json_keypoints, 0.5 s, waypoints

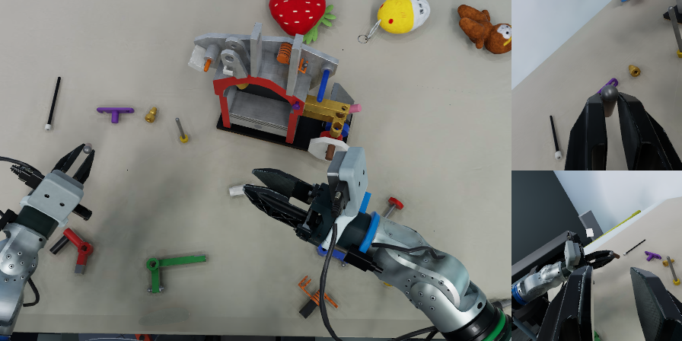R 244 -44 199, 46 89 3, 80 -40 -45, 30. L 329 206 89, 93 -34 -17, -37 -75 -55, 11. Camera 80 -42 663, 36 0 -93, 0 -100 0
{"right": {"points": [189.7, -151.0, 194.7, 224.5, -34.5, 209.7, 264.4, -54.1, 187.3]}, "left": {"points": [217.9, 247.1, 109.7, 323.1, 194.7, 80.8, 334.8, 217.9, 98.0]}}

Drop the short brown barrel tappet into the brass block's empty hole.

{"right": {"points": [207.9, -124.6, 183.4, 212.3, -5.3, 210.3, 248.0, -9.1, 177.9]}, "left": {"points": [201.6, 232.5, 108.6, 301.5, 165.4, 105.6, 305.8, 174.0, 123.2]}}
